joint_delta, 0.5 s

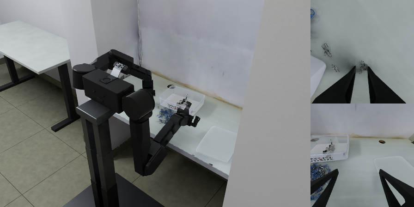R joints 1 5 -2 -113 -5 0 43, 443 -231 120, 93 0 -36, 0 -100 1, 99. L joints 79 -22 -112 67 -4 -61 5, 493 176 12, 0 -1 -100, -66 75 -1, 29. Camera -818 -1002 1214, 63 53 -56, 65 -76 0

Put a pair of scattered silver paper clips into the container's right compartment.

R500500500500500500500499 L501500499501501499501475
